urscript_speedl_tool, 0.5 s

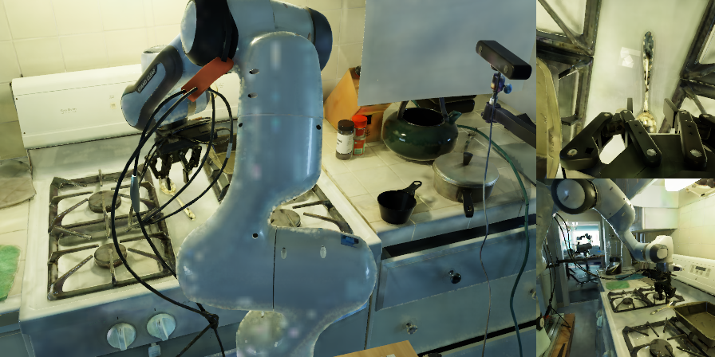R -225 724 1119, 1 100 1, -86 1 -51, 46. Camera 769, 0 54 84, 100 0 0

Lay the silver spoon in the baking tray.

speedl(in_tool([0.000, 0.000, 0.000, 0.00, 0.00, 0.00]), a=5)
rq_move(128)
